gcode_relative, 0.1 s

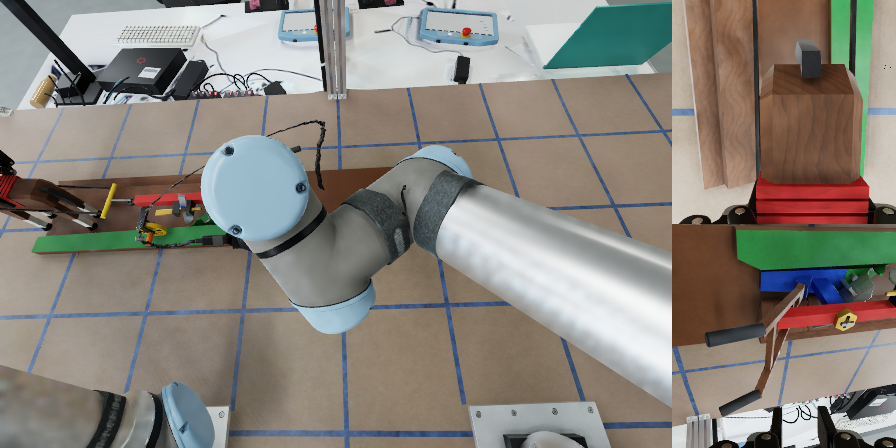R 513 135 286, 60 27 -76, -12 96 25, 27. L 567 747 166, 0 6 -100, -100 1 0, 58. Camera 219 -14 696, 41 3 -91, -2 -100 -5

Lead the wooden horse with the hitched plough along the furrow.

T1 G91 G1 X0.0 Y0.0 Z0.0 A0.0 B0.0 C0.0 S26.8
T2 G91 G1 X0.0 Y0.5 Z-0.9 A-0.5 B0.0 C0.0 S18.4
